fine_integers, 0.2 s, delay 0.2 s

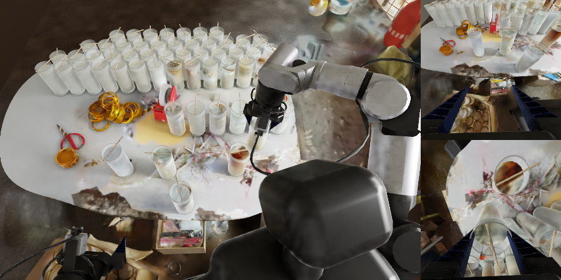R 446 -166 188, -6 4 -100, 60 80 -1, 70. L 238 414 195, 74 -31 -60, -39 -92 -1, 103. Camera 27 164 921, 49 -16 -85, -33 -94 -1
44570,-16622,18800,-9707,-29120,-208,7034,23797,41390,19491,26117,-5410,13040,10340

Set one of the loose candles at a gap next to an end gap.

47280,-15658,15522,-9201,-29293,-342,5486,23797,41390,19491,26117,-5410,13040,10340
